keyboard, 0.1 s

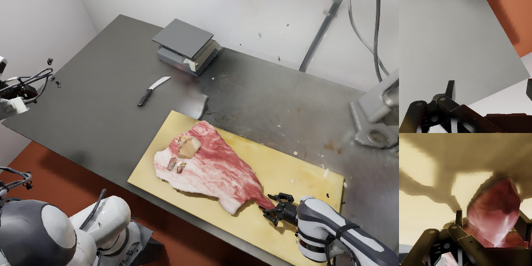R 284 953 178, -53 71 47, -68 -3 -73, 65. L -603 590 426, -19 94 28, -87 -3 -49, 88. Camera 988, 0 88 48, 100 0 0

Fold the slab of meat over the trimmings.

R> x41
